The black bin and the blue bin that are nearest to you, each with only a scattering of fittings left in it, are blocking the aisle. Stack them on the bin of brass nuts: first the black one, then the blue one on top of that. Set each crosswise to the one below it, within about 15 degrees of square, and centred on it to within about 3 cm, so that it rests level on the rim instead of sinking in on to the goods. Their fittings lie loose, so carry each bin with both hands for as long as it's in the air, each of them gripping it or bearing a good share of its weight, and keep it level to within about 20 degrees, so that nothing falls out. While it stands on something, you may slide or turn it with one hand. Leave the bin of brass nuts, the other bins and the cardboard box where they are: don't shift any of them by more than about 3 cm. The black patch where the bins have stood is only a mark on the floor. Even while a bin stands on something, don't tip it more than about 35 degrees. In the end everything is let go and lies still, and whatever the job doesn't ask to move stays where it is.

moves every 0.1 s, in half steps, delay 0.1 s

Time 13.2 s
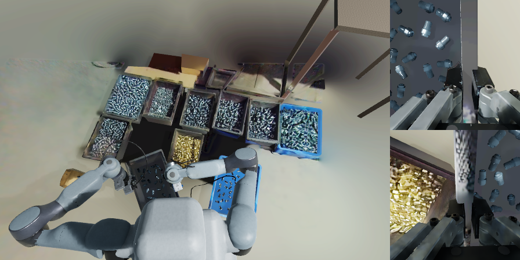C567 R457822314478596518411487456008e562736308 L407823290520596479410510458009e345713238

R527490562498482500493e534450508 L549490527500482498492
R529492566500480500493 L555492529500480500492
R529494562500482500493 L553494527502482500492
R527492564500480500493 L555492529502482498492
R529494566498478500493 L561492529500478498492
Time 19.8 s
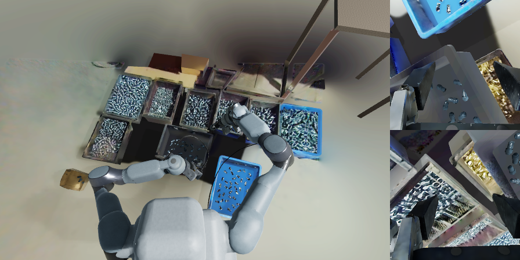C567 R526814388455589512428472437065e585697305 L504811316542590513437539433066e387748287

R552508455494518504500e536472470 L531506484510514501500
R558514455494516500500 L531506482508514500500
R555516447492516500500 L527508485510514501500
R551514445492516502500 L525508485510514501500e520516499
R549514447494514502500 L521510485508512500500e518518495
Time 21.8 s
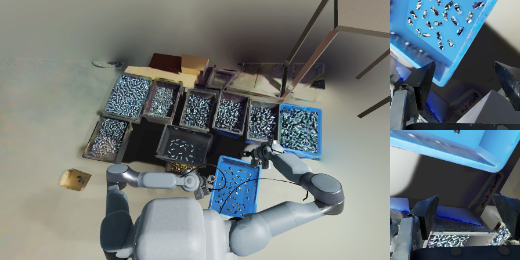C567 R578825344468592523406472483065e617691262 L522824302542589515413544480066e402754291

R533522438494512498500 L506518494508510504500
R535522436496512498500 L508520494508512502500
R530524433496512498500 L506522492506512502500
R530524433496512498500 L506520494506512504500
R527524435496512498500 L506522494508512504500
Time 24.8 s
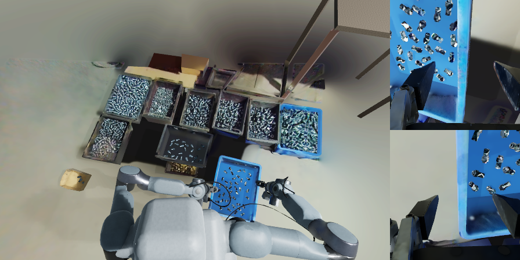C567 R609846301493596528403487521065e622703222 L526846296535593515408531523066e412759291

hold
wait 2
R500514502 L506514500
R498530504 L510530501
R502542504 L514546497
R506544502 L514548497
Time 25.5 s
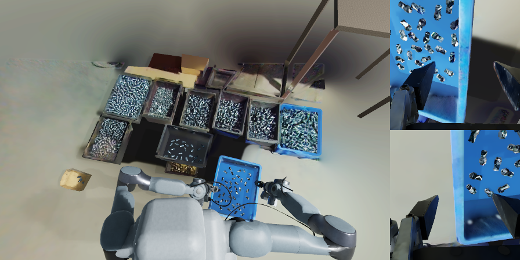C567 R607849301492595529403485521065e623701230 L527849297535592516408531522066e413760290

R510530497 L508532496e509522478
R509530488496498496500 L504528496e505524476
R504530492 L508528492
R502526500e490512542 L508528494
R504520500e495512526 L506522494
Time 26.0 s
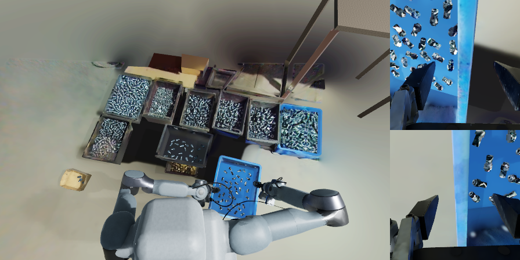C567 R607857301493596528403487521065e620697254 L530857297535592516408531522066e416764286

R504516502 L504520492
R502514506 L504518492e503516482
R502514504 L506516492e503518478
R502514504 L504518492
R502512502 L504514496
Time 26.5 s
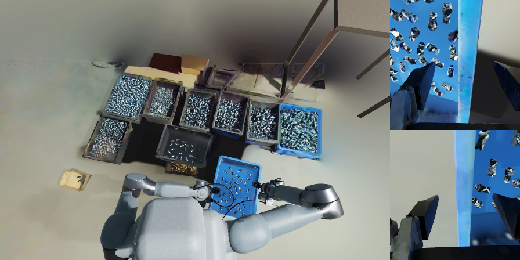C567 R607861301493596528403487521065e619699259 L531861296535592516408531522066e418767283

R502506504 L502508496
R502502504 L502504496
R502500506 L502502494
R504500504 L502502494
R504500504 L502500494
R504498504 L502500494
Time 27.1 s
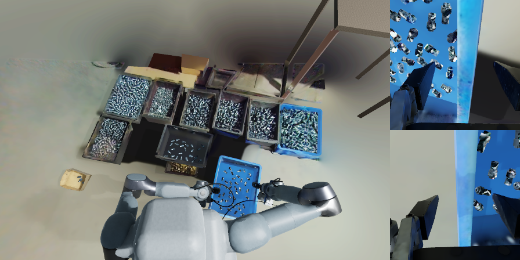C567 R607862301493596527403487521065e618700261 L531862296535592516408531522066e418768283

R502500504 L500500496
hold
hold
hold
hold
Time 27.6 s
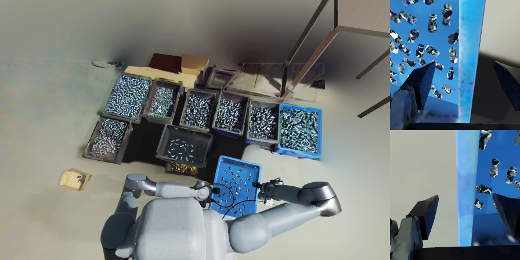C567 R607862302493596528403487521065e618700261 L531862296535592516408531522066e419768283

R498502500500500500460 L502502498500502500460
R498504500500500500460 L504504498500500500460
R498502500500500500460 L504502500500500500460
R500500500500500500464 L502502502500500500463
R500500500500500500476 L500500504502500500475
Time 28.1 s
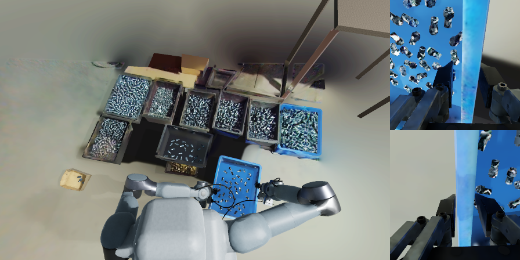C567 R607863302493596528403487521018e618701262 L532863295534593515408531523020e419768282

R500500500500500500490 L504498502500500498485
R502500500500500500493 L504498502500500498485
R500500500500500500493 L504498502500500498485
R500500500500500500493 L504498502
L504498502
L504498502
L504498502
L504498502
L504498502
L504498502
R500488500 L502486502
R500474500 L502474502
R500452502 L502448504
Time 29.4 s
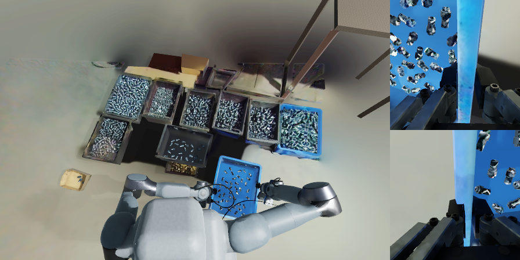C567 R607861301493596527403487521008e619701253 L532862295535593515408531523015e418767283

R498436506 L502432508
R498420508 L502414508e484494505
R495410510 L500406508e486494503
R497410522506506500492e482540349 L501406510
R502408530506502498492e484500423 L505406512
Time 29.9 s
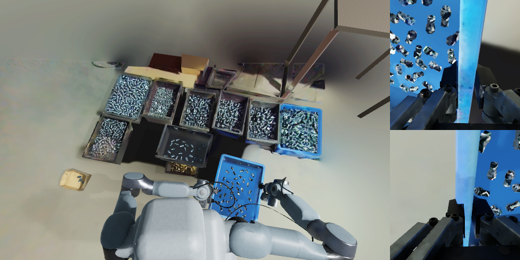C567 R607845298493597525403487521009e622704220 L531846294534593514407530523015e416766284

R501430520 L503426510
R500450508 L504446504
R502474506 L504470502
R501488510e502486504 L504482506
R502494508e503486510 L504490504
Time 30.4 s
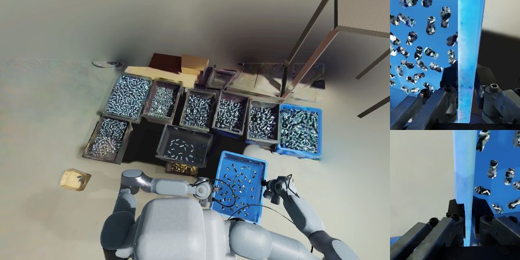C567 R607833301493596526403487521008e619705208 L531834295534593515408530523015e416763287

R502494508 L504490504
R502496508 L504490504
R502496508 L504492504
R502496508 L504492504
R502498506 L504494504
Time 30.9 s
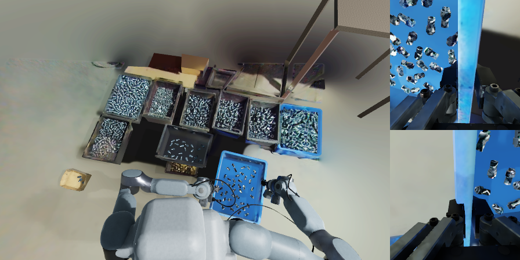C567 R607832301493596527403487521008e620703209 L531833295534593515408530523015e416763287

R502498504 L502494502
L502496500
hold
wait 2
R500480498 L502478500
R500460498 L502458500
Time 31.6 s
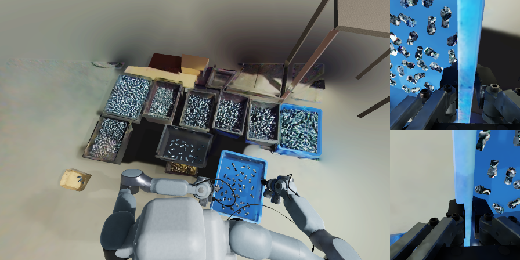C567 R607831302493596527403487521008e619703208 L531832295535593515408531523015e416763288

R500430502e490476467 L502428502
R500408502e488462465 L502408502
R500398502 L502398502e513448551
R500398502 L504396502e515432561
R489404509e493434490 L491404514
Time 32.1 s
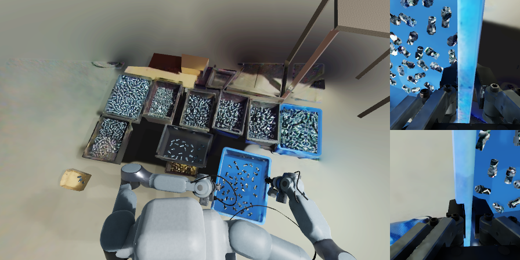C567 R607812301493596527403487521008e617698201 L531813295535593514408531522016e417756294

R481408517e497418510 L481410519
R460438528 L462438530e462432538
R448464537 L450464539e438422535
R446480537e514486543 L448480541
R446484537e513484549 L448486539
